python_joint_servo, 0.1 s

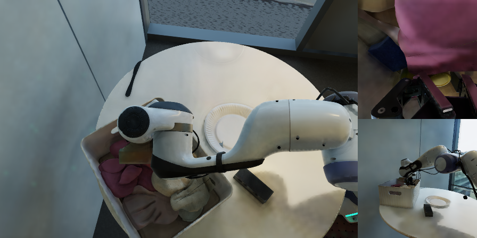R joints 3 42 -8 -66 -17 114 89, 775 -112 52, 9 -36 -93, 99 8 6, 45. Camera 629 255 865, 4 -46 -88, -100 -8 0
arm.servo_j([0.058, 0.728, -0.146, -1.160, -0.302, 1.981, 1.561])
arm.gripper.move(0.045)

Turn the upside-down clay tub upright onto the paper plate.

arm.servo_j([0.056, 0.737, -0.144, -1.147, -0.298, 1.975, 1.558])
